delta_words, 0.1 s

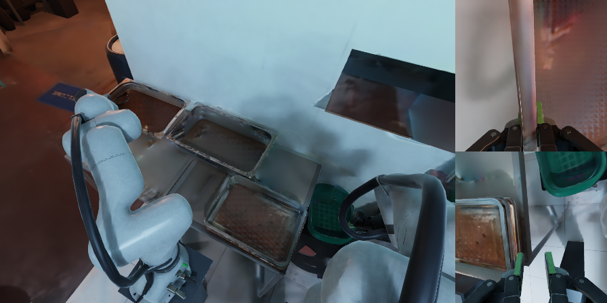R 433 815 290, -27 92 28, 81 38 -45, 30. L -560 990 942, 20 91 37, 42 -42 81, 16. Camera 1066, 0 80 60, 100 0 0

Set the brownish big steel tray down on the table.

R right 0 tipaway 0 L left 17 up 3 near 40 tipaway 0 close 15
